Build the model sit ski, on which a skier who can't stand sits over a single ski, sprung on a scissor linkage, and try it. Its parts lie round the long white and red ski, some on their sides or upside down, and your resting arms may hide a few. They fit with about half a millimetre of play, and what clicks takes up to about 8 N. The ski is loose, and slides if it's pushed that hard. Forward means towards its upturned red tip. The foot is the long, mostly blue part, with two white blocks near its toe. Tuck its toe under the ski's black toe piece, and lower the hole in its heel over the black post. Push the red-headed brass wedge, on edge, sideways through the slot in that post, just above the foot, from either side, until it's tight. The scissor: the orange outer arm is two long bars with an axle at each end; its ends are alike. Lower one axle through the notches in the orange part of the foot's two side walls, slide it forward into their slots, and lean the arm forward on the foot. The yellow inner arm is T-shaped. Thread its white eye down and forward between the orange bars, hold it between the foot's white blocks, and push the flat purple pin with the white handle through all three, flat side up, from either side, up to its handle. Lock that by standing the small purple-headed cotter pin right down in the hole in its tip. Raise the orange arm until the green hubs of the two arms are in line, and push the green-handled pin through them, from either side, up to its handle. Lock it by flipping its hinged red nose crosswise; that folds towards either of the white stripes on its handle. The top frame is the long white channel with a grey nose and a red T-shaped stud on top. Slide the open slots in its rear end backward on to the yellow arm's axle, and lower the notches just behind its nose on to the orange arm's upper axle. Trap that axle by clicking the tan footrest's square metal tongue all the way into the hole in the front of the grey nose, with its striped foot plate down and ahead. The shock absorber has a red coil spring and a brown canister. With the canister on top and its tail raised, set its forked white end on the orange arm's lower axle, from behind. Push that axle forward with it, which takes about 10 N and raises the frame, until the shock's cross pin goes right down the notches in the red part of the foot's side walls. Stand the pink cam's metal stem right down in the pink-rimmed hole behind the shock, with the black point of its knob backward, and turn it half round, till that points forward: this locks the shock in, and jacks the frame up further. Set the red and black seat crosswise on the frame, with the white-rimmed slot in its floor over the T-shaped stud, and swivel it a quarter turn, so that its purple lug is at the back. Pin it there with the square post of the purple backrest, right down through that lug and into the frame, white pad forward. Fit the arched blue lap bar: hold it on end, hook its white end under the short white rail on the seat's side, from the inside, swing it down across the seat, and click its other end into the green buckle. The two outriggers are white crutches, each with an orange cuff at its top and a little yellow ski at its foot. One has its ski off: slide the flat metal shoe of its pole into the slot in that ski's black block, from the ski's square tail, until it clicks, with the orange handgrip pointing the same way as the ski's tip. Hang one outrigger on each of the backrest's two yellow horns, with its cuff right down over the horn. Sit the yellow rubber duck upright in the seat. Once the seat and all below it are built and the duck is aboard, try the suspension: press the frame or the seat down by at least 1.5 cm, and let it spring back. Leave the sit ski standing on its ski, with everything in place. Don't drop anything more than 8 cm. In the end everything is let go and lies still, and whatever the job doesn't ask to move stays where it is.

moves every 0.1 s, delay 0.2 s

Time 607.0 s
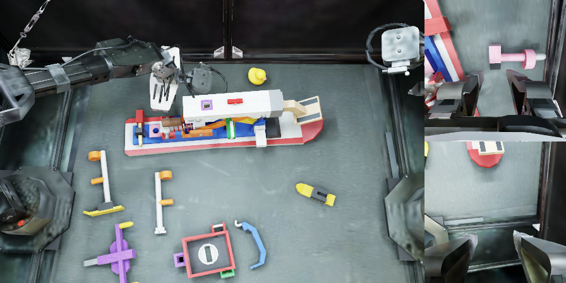C569 R584644335492598520494519402039 L465703361504598518513481597033

L497511502
L497511501
L497510501
L496510500
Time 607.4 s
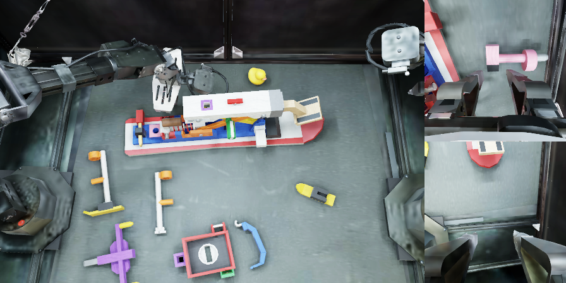C569 R584644335492598520494519402039 L466707362504598519513481597033

L496511500
L496508500
L496505499
L495503499
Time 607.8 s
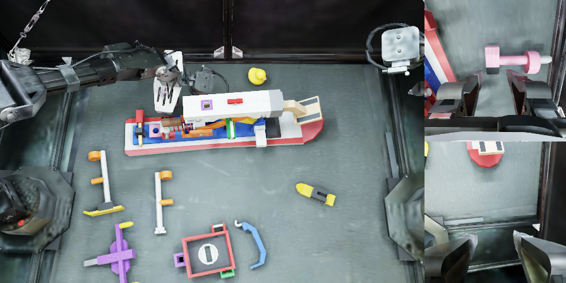C569 R584644335492598520494519402039 L466709363504598519513481597033

L496502500
L496503499
L496502500
L497501499
L496502500
L496502499
L496502500
L496502499
L496502499
L495502499
L496502500
L495502499
L494503499
L494502499
L494502499
L496501499
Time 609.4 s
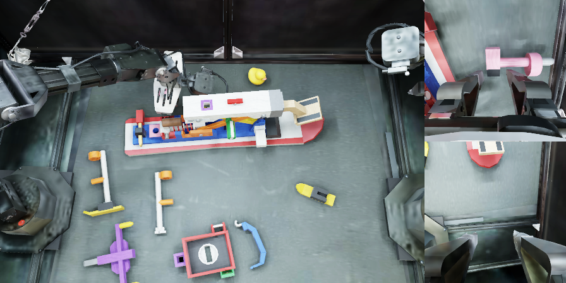C569 R584644335492598520494519402039 L466710363504598518513481597033

L497500499
L496501499
L497500499
L497500499
L497500499
L496500500
L497500500
hold
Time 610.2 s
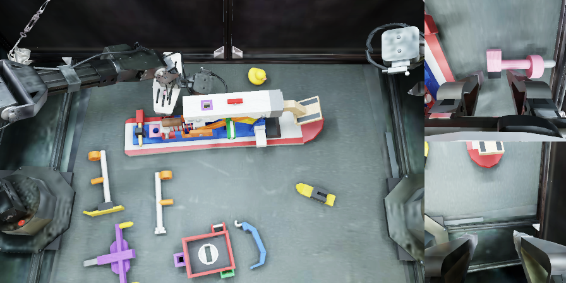C569 R584644335492598520494519402039 L465711363504598518513482597033

L499498501
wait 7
L501498500
hold
hold
hold
L502498500
L503498500
L503498501
L504497501
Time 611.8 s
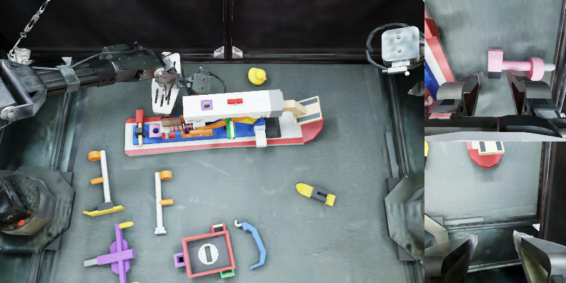C569 R584644335492598520494519402039 L464711362503598518513482598033

L504498502
L504498502
L504498502
L504498502
L504498502
L504498501
L504498502
L504497502
L504499501
L505498501
L504498502
L504499501
L504498502
L504498502501501500466
L504498502501501500466
L504498501501501500480
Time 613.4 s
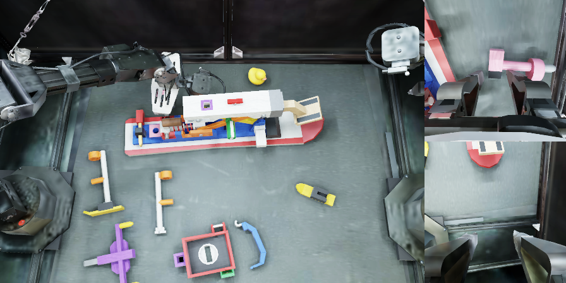C569 R584644335492598520494519402039 L464711362502598518513482598020

L505498501500500499480
L505498501500500499480
L505498501
L504498501
L505498502
L504499501
L505499501
L505499501
L505498502
L505499501
L505499500
L505499500
L504499501
L504499501
L503500501
L503501500
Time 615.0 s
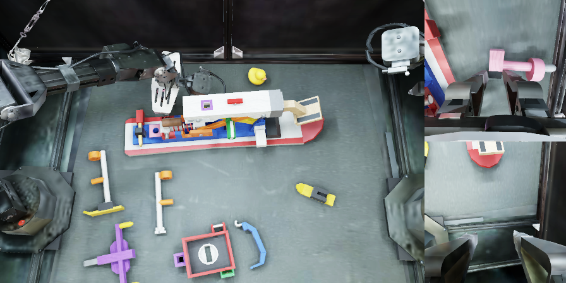C569 R584644335492598520494519402039 L464710363503598518513482597020

L502501499
L501501499
L501502499
L501501499
L502501499
L502501499
L501502499
hold
L502501499
L502500499
L501500499
L502490500
L502481500
L503467501
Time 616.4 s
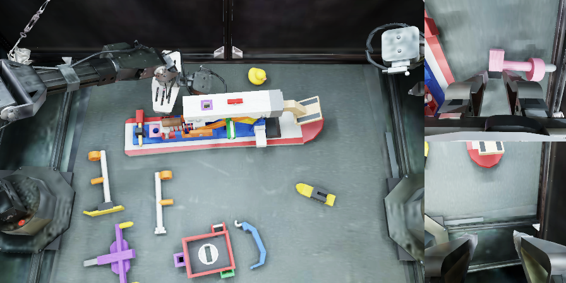C569 R584644335492598520494519402039 L464709363502598518513482598020

L503456502
L505444504
L507435505502500499490
L507430505
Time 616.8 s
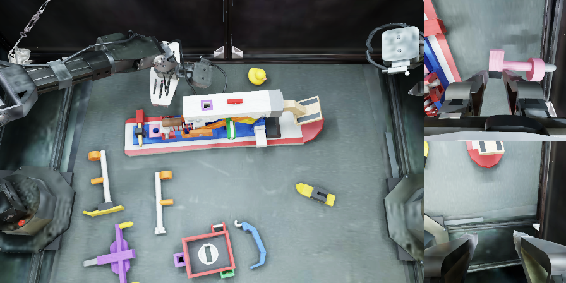C569 R584644335492598520494519402039 L465697364502598517513483598020

L506430504
L501430499501503501490
L497429495501505503490
L493441488503510507490
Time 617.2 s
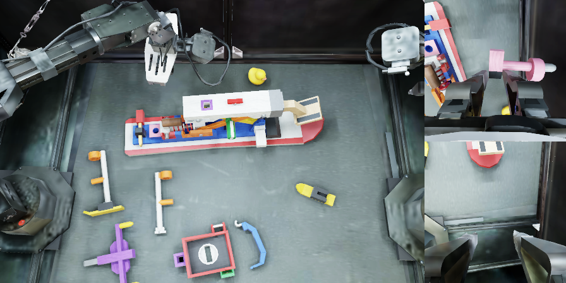C569 R584644335492598520494519402039 L466674366501598518513482597020

L489453483504515511490
L489470482504517514490
L489480483504517514490
L489490486503517515490
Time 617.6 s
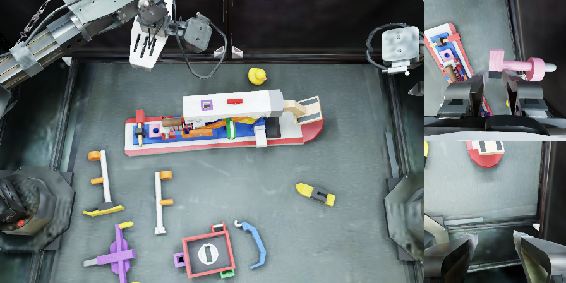C569 R584644335492598520494519402039 L463657361493597521530482594020

L488494487503518515490
L488500488503518516490
L487503488503517516490
L488505489503517517490
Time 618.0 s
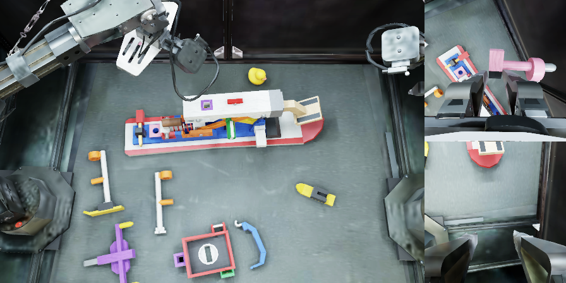C569 R584644335492598520494519402039 L459654357482594528552485584020

L488506489502517517490
L489506490502517517490
L489505491502517517490
L489504491502517517490
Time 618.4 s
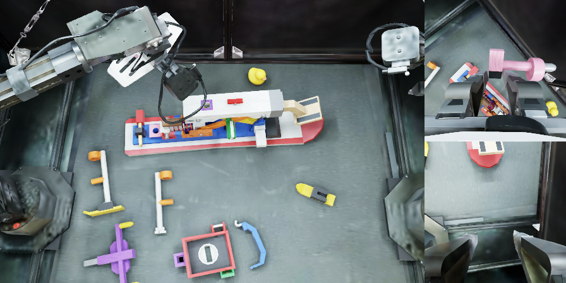C569 R584644335492598520494519402039 L456655354472589536570494571020

L490504491502517517490
L490503492503517517490
L490503493503517517490
L493502495502511512490
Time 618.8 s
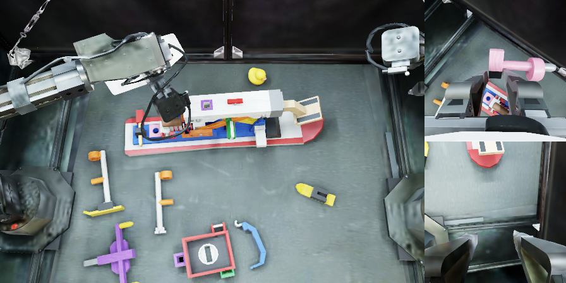C569 R584644335492598520494519402039 L453656351464582545583507555020

L494501495501511513490
L492502495502513515490
L493501496502511512490
L494501494502512513490
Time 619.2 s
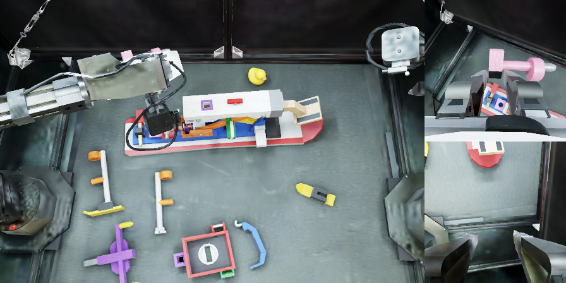C569 R584644335492598520494519402039 L451656350460575552589518542020

L493500495502513516490
L494501496501510513490
L496501498501505507490
L496502499501502504490
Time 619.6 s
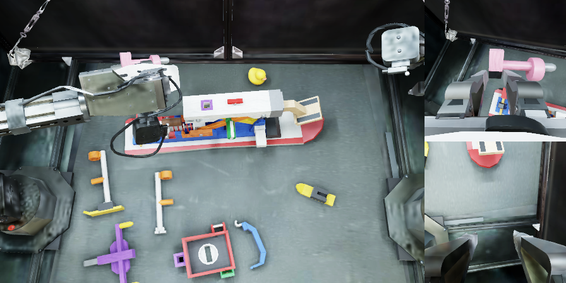C569 R584644335492598520494519402039 L450655348458569559591530530020

L496502500500501503490
L497502500
L498502500
L498502500
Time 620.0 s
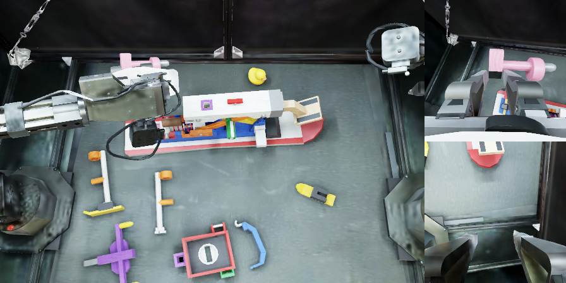C569 R584644335492598520494519402039 L449655348458568560591530529020

L498502499
L498502499
L497503500
L498503500
L498502500
L498503500
L498502500
L496501498501506508490
L495501496502512515490
L494499494503516518490
L495499493503516520490
L495497494504516520490
L495498495504516520490
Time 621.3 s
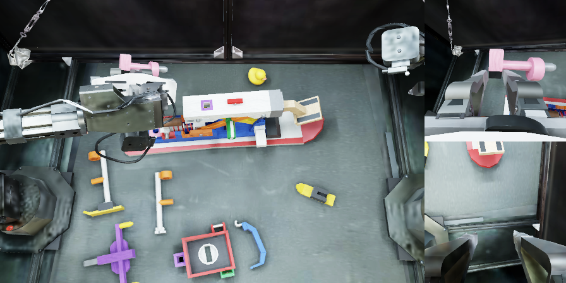C569 R584644335492598520494519402039 L448654347457560568588545516020

L496497494504516520490
L497497494504515521490
L498496494504515521490
L498496494505515521490
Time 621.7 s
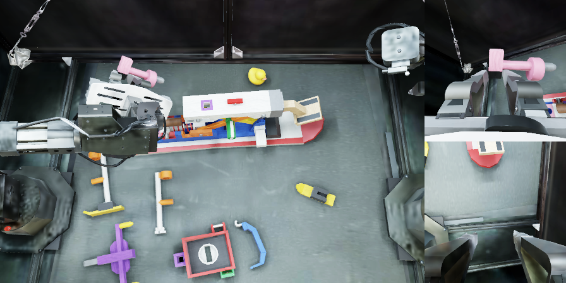C569 R584644335492598520494519402039 L448653345460548578578562502020

L498496494505515521490
L499496493506515521490
L500497493506514522490
L500497493506514522490
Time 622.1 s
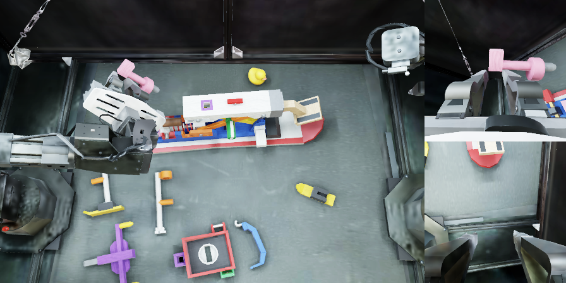C569 R584644335492598520494519402039 L448651343465536587563578493020

L501497493507514522490
L502496492507514521490
L503498491508514522490
L503500490508513522490
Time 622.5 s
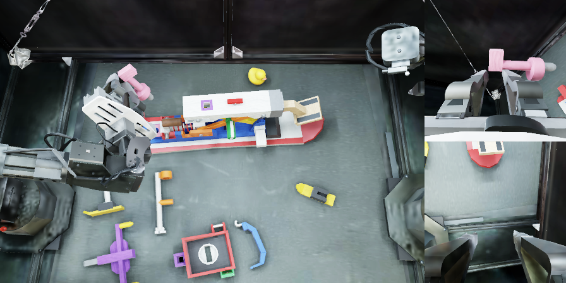C569 R584644335492598520494519402039 L448649341474523594543590490020

L505504490508513522490
L506507489509513522490
L506520490509512520490
L506534490508511519490
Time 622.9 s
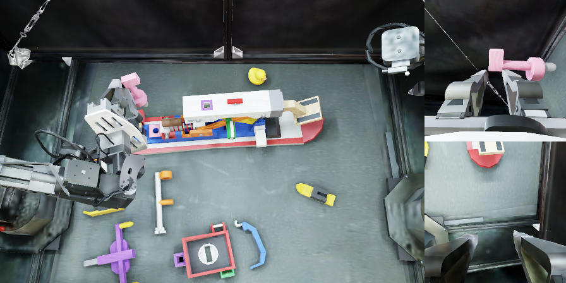C569 R584644335492598520494519402039 L450648337485511598521597493020

L507541492507510518490
L503543495505506513490
L500540497503503508490
L497537499502501506490
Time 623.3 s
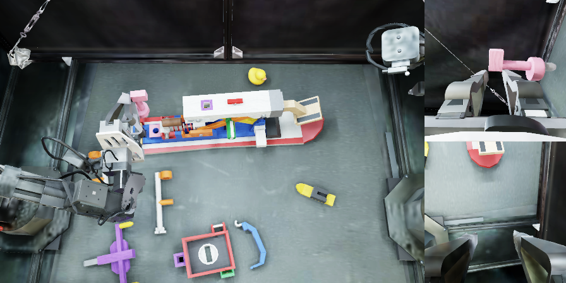C569 R584644335492598520494519402039 L452659335494503600507600498020

L497525499502501506490
L498521499501501506490
L498520500501501506490
L498521500501501505490
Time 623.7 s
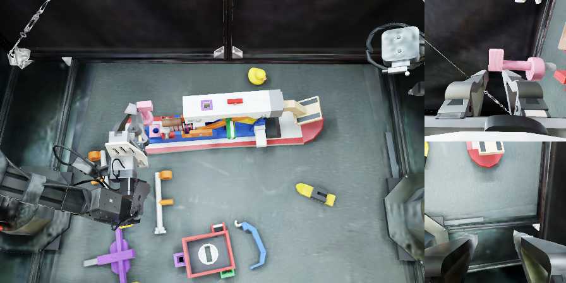C569 R584644335492598520494519402039 L453668335494502600506600498020

L497515500502501505490
L498514500502501506490
L498513500502500506490
L499513500502500505490
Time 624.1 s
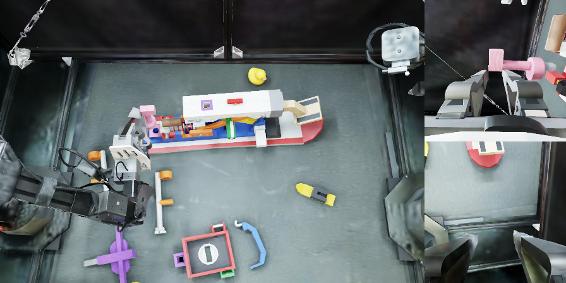C569 R584644335492598520494519402039 L453672334495502600506600498020

L499512500502500504490
L500511500501501504490
L500510500501501504490
L500509500501500504490
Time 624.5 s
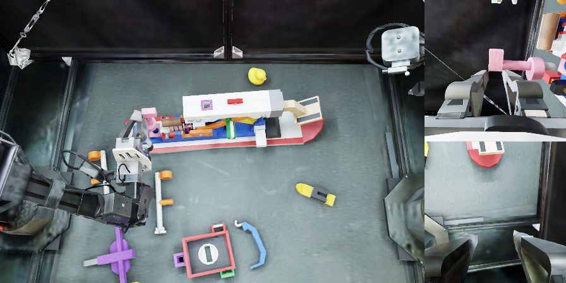C569 R584644335492598520494519402039 L453675334495502600504600499020

L500506500501500504490
L500504500501500503490
L499504501502500503490
L499504501502500503490
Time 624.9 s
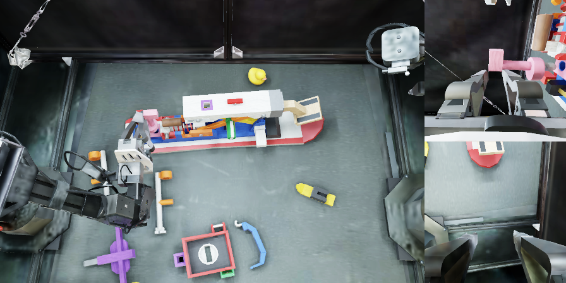C569 R584644335492598520494519402039 L454676334495502600504600498020

L498503501502500504490
L498502501501500504490
L498502500501501504490
L498502501502501504490
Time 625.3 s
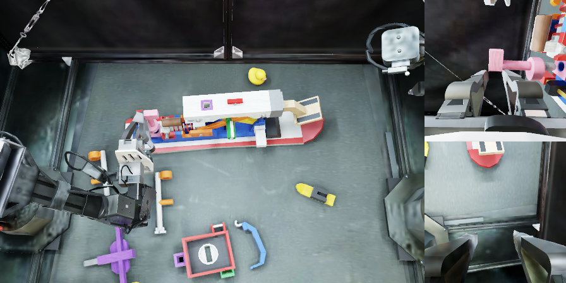C569 R584644335492598520494519402039 L454677334495502600504600498020

L498502501502501504490
L498502501502500504490
L497502501501500504490
L497502501501500503490
L497502501501500504490
L498502500502500504490
L498502501502500504490
L498502501502500503490
L497503501501500504490
L498502501502500504490
L498502501502500504490
L497503501501500504490
L498503501501500504490
L498502501502500504490
L498502501502500504490
L498502501502500504490
L498502501502500504490
L498502501502500503490
L497503501502500502490
L496503502502501501490
L495504503502501501490
L494505503501501501490
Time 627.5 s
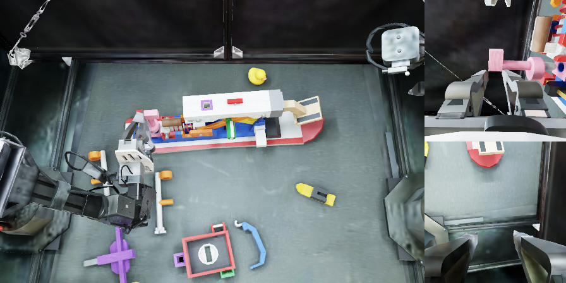C569 R584644335492598520494519402039 L454677334495502600506600498020

L493507503
L494508503502500503490
L495508503502500504490
L495509502502500505490
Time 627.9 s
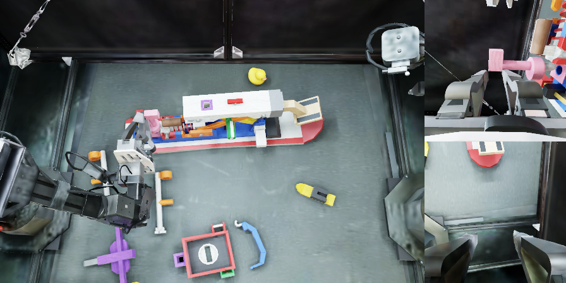C569 R584644335492598520494519402039 L454678335496502600510600498020

L495507502502500505490
L495506502501500505490
L494505502501500505490
L495504502502500505490
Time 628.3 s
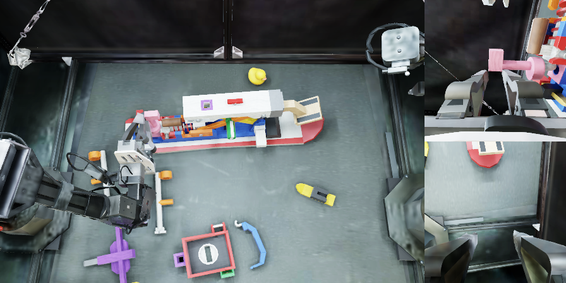C569 R584644335492598520494519402039 L454679335496502600509600498020

L495504502502500505490
L494504502502500505490
L494504502502500504490
L494504502502500504490
L495503502502500505490
L495504502502500505490
L495504502502500505490
L494503502502500505490
L494503502502500505490
L495503502502500504490
L495503502502500505490
L495503502502500505490
L495503502502500504490
L495503502502500504490
L495503502502500505490
L495503502502500505490
L494503502502500505490
L495503502502500504490
L495503502502500505490
L494503502502500505490
L495503502502500504490
L494503503502500504490
L493503503502500504490
L492504504502500505490
L491504504502500505490
L491504504501501505490
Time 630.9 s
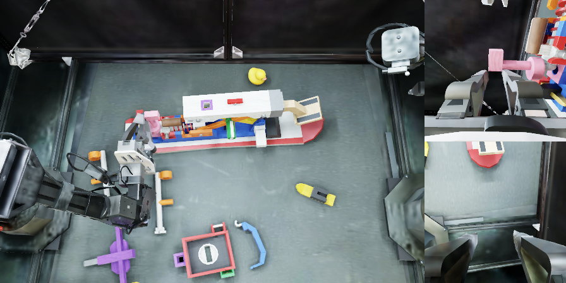C569 R584644335492598520494519402039 L454679335496502600510600498019

L491504504501501504490
L492503504502500504490
L493501503502500504490
L493501503502500504490
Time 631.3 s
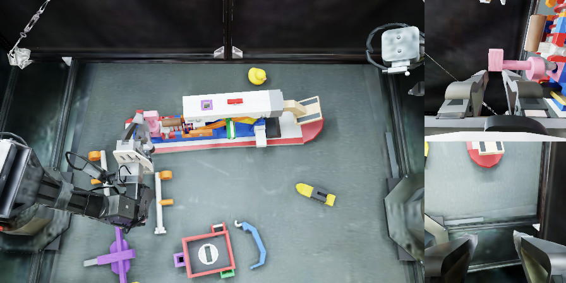C569 R584644335492598520494519402039 L453680335497502600509600498019

L493502503502500504490
L493501503502500504490
L493501503501499504490
L493501502501499504490
L493501502501499504490
L493501502502500504490
L494501502502500504490
L494501503502500504490
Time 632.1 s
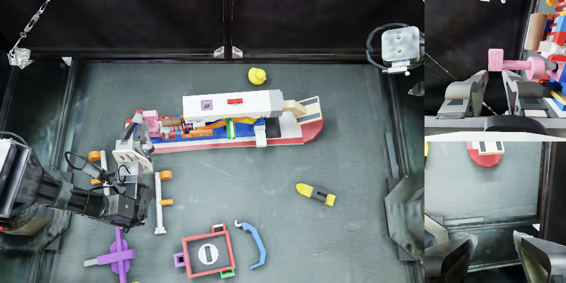C569 R584644335492598520494519402039 L453680335497502600509600498019

L494501502502500504490
L494501502502500504490
L493501503502500504490
L494501502501500504490
L493501502502500504490
L494501502502500504490
L494501502502500504490
L494501502502500504490
L494501503502499504490
L494501503502499504490
L495501502501500504490
L495502502501500504490
L495502502501500504490
L496502502501500504490
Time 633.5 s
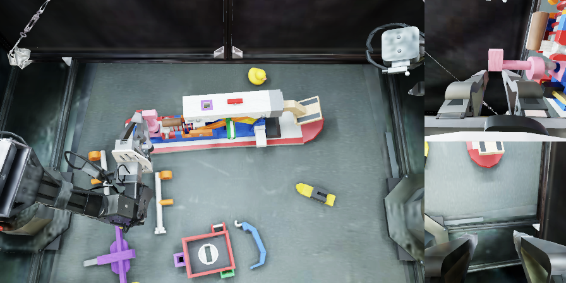C569 R584644335492598520494519402039 L453680336497501600509600499019

L496502502501500503490
L496503502501499503490
L496506501500500503490
L496507502501499503490
L496508501501500503490
L496509501501500504490
L495508502501499504490
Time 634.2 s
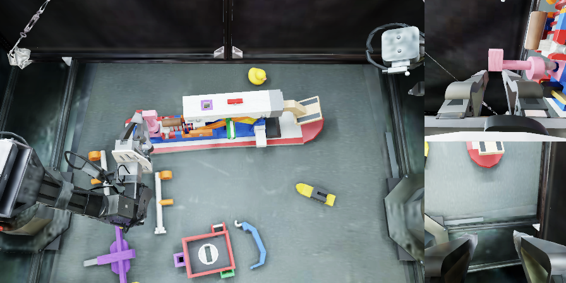C569 R584644335492598520494519402039 L452680336497501600509600499019

L496508501501499503490
L496509501500500503490
L497509501500500503490
L497509501501500503490
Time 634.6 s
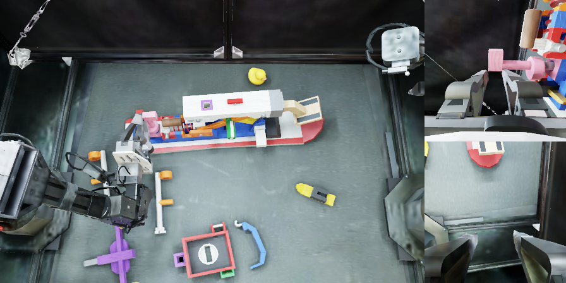C569 R584644335492598520494519402039 L452682336497501600508600499019

L496507501501499503490
L497504501501500503490
L496503501501499503490
L496503501501499503490
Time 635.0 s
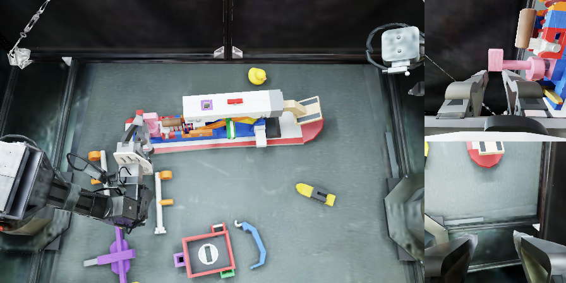C569 R584644335492598520494519402039 L452683336497501600508600499019

L497503501501500503490
L497503501501500503490
L496503501500499503490
L496503501501499503490
L496503501501499503490
L497503501501500503490
L497503501501500503490
L497503501501500503490
L497503501500499503490
L497505501500499503490
L497508501500500503490
L498509501501500503490
L498510501501499503490
L497510501501499503490
L498511501500499503490
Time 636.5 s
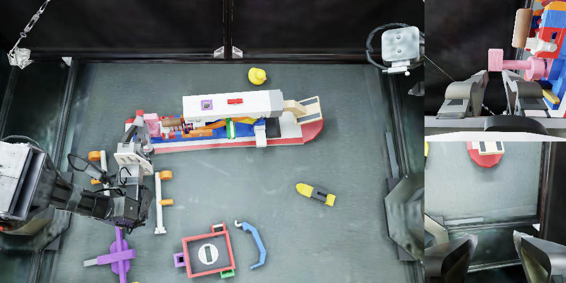C569 R584644335492598520494519402039 L452685336497501600508600499019

L498510501500500503490
L498509501499500503490
L498509501499500503490
L498510501499500503490
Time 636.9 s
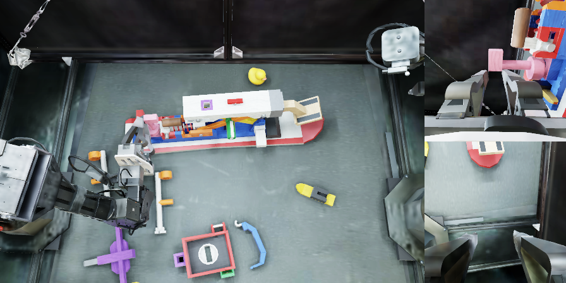C569 R584644335492598520494519402039 L452685335497499600508600501019

L498509501499500503490
L498509501499500503490
L498509501498500503490
L498509501498500503490
L498509501498500503490
L498509501499500503490
L498510502498500503490
L498509501498500503490
L498509501498499503490
L499504501499500502490
L500499500500500500490
L501499500500500500514
L500500500500500500506
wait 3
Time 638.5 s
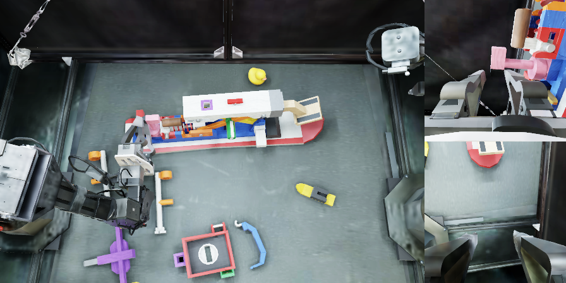C569 R584644335492598520494519402039 L452685335497499600509600501025

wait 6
L500500497
L500499493
L498490488498495495500
L495481485497491488500
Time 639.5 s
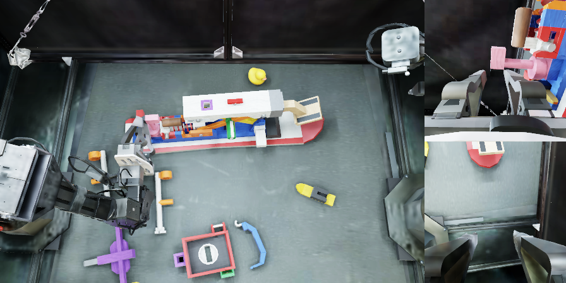C569 R584644335492598520494519402039 L452685335496499600509600501025

L492473491496487483500
L490471499496486481500
L489477505495485482500
L487479508495485482500
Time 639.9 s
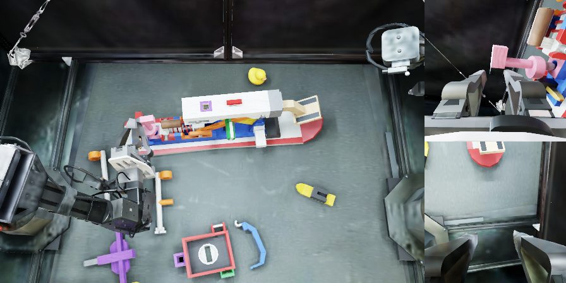C569 R584644335492598520494519402039 L449678332483506598524597499025

L487484507494485481500
L488488506494485481500
L490493505495485481500
L490495505495485481500
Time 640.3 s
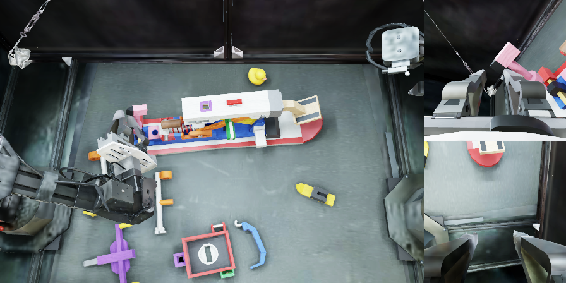C569 R584644335492598520494519402039 L444672334468518593545589498025

L492497504496486481510
L492499504496485481510
L494501503496485482506
L496503502496486482500
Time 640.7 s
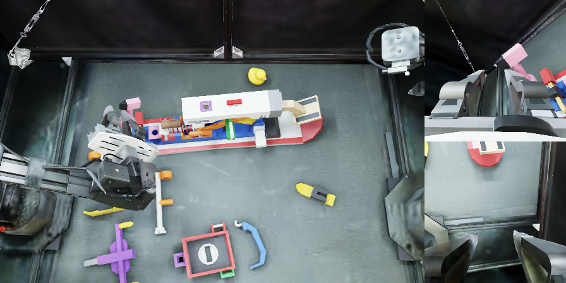C569 R584644335492598520494519402039 L440671335457531585563578504034

L497504501497486482500
L499504501497485481500
L499505500497485481500
L500506500497484481500
